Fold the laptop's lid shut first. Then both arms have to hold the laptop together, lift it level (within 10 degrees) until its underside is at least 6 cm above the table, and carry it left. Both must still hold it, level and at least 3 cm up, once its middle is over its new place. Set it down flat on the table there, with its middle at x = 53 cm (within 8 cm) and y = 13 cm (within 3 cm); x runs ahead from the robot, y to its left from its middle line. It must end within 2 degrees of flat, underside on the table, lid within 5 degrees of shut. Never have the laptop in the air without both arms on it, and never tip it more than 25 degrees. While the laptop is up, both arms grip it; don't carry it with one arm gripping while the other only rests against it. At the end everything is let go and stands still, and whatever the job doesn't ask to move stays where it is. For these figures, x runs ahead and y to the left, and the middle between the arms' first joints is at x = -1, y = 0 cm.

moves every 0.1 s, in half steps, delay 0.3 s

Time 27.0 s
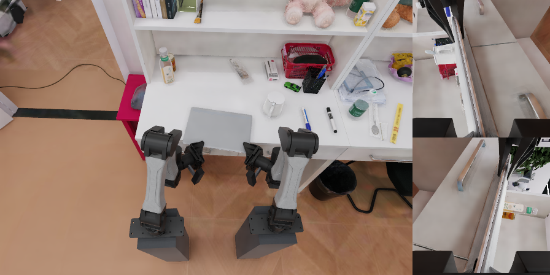C559 R542740382424527560476404514018 L497739385575531558471595487017

R499372550552496499490 L500370546554506497490
R493362553548498501490 L495360549547504489490
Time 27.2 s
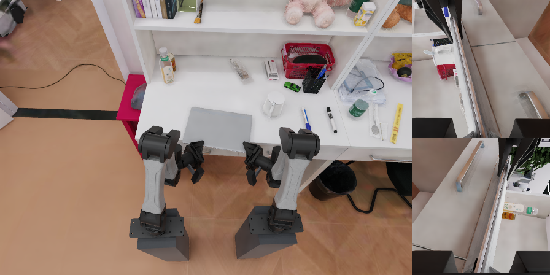C559 R542738382424527559477404514018 L497738385575532558469594488017

R485360552547498504490 L487356548540504482490
R464364548548498501490 L466358541538504482490
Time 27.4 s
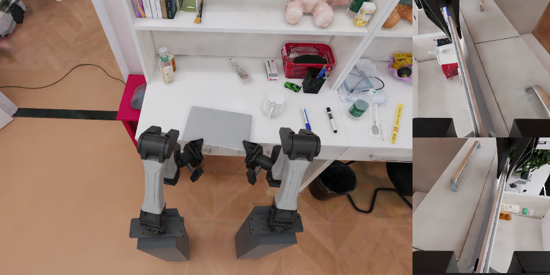C559 R541735383423524559478403511016 L496734387575529560469595494016

R448374545548498497490 L452360541541504484490
R431392537546500494490 L435370538543506488490
